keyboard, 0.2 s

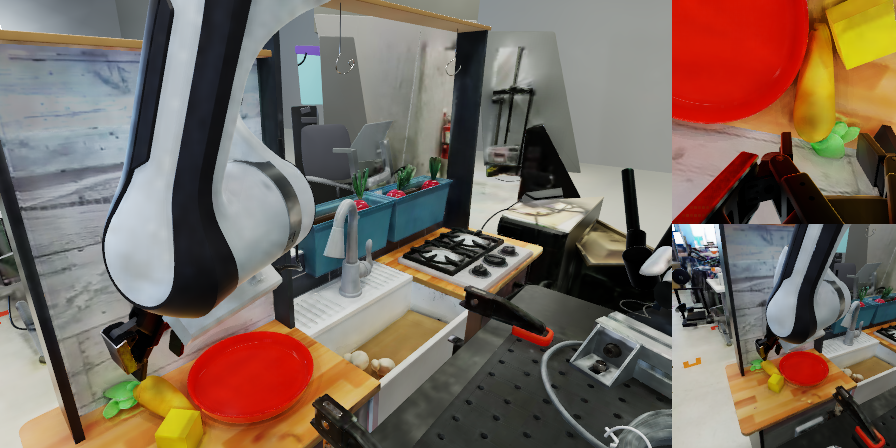R -230 333 411, -29 94 15, -49 -1 -87, 51. Camera 416, 0 34 94, 100 0 0

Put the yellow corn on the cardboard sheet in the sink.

> x1
